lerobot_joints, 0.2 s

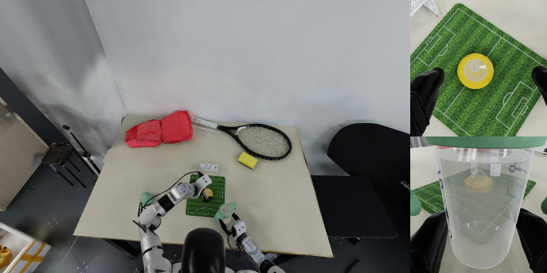R joints -13 -56 48 -2 44 -34 2, 276 -94 48, 78 62 -7, 62 -79 -1, 59. L joints -86 42 -55 15 -67 59 -12, 375 7 107, 39 -52 -76, -80 -59 -1, 80. Camera -45 6 1042, 63 2 -78, 6 -100 2
{"right_j1.pos": -13.1, "right_j2.pos": -55.9, "right_j3.pos": 48.4, "right_j4.pos": -2.1, "right_j5.pos": 44.2, "right_j6.pos": -33.9, "right_j7.pos": 1.5, "right_grip.pos": 72, "left_j1.pos": -86.3, "left_j2.pos": 41.9, "left_j3.pos": -55.3, "left_j4.pos": 14.6, "left_j5.pos": -67.1, "left_j6.pos": 59.3, "left_j7.pos": -11.7, "left_grip.pos": 98}

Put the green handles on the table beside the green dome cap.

{"right_j1.pos": -13.1, "right_j2.pos": -55.9, "right_j3.pos": 48.4, "right_j4.pos": -2.1, "right_j5.pos": 44.2, "right_j6.pos": -33.9, "right_j7.pos": 1.5, "right_grip.pos": 22, "left_j1.pos": -91.7, "left_j2.pos": 43.5, "left_j3.pos": -50.3, "left_j4.pos": 5.3, "left_j5.pos": -77.1, "left_j6.pos": 69.6, "left_j7.pos": -7.2, "left_grip.pos": 99}
